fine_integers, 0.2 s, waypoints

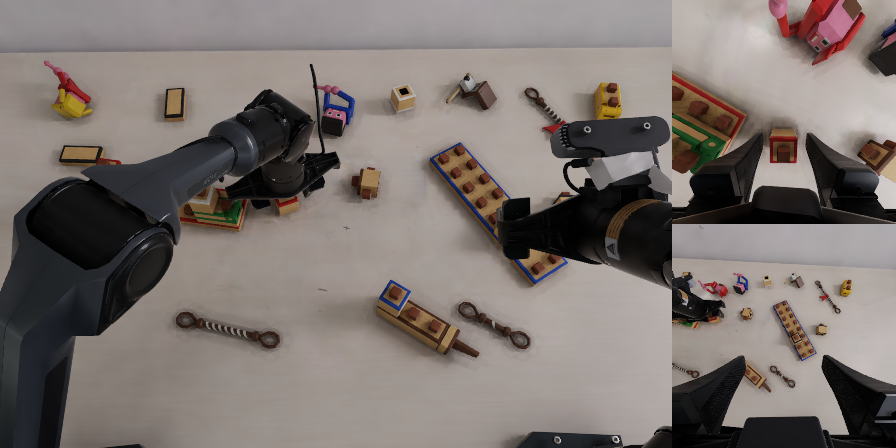R 242 -221 249, 59 4 -80, 7 -100 0, 100. L 408 76 24, 17 6 -98, 35 -94 0, 56. Camera -4 8 698, 47 -1 -88, -2 -100 0
24207,-22075,24857,-29655,-1028,-9761,9960,40804,7584,2370,-30507,-5468,-2846,5637

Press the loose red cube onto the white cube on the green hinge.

24198,-22061,24856,-29642,-1026,-9762,9960,40907,7863,1733,-30381,-5575,-2660,5688
